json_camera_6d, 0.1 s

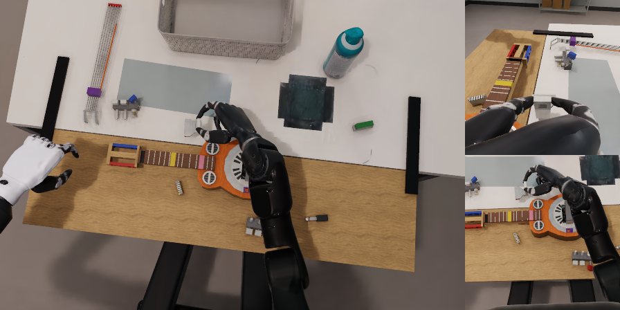R -81 -75 971, -87 11 48, -1 -98 20, 21, tips -16 95 167, -16 142 177, -33 104 137, -39 104 115, -53 104 115. L -347 22 879, 52 23 82, 46 -89 -4, 32, tips 42 106 148, 42 164 146, 50 116 106, 63 116 91, 86 113 82. Camera 1038, 0 -20 -98
{"right": {"position": [-0.081, -0.075, 0.971], "rotation": [-0.494, -0.169, -0.853, -0.008, -0.980, 0.199], "gripper": 0.021, "thumb": [-0.016, 0.095, 0.167], "index": [-0.016, 0.142, 0.177], "middle": [-0.033, 0.104, 0.137], "ring": [-0.039, 0.104, 0.115], "little": [-0.053, 0.104, 0.115]}, "left": {"position": [-0.347, 0.022, 0.879], "rotation": [-0.719, -0.401, 0.568, 0.461, -0.886, -0.043], "gripper": 0.032, "thumb": [0.042, 0.106, 0.148], "index": [0.042, 0.164, 0.146], "middle": [0.050, 0.116, 0.106], "ring": [0.063, 0.116, 0.091], "little": [0.086, 0.113, 0.082]}}

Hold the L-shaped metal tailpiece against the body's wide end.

{"right": {"position": [-0.081, -0.075, 0.970], "rotation": [-0.493, -0.169, -0.853, -0.008, -0.980, 0.199], "gripper": 0.000, "thumb": [-0.016, 0.096, 0.167], "index": [-0.016, 0.141, 0.177], "middle": [-0.033, 0.104, 0.137], "ring": [-0.039, 0.104, 0.115], "little": [-0.053, 0.104, 0.115]}, "left": {"position": [-0.316, 0.021, 0.873], "rotation": [-0.650, -0.350, 0.675, 0.502, -0.864, 0.035], "gripper": 0.030, "thumb": [0.042, 0.107, 0.148], "index": [0.041, 0.163, 0.146], "middle": [0.050, 0.116, 0.106], "ring": [0.063, 0.116, 0.091], "little": [0.086, 0.113, 0.082]}}
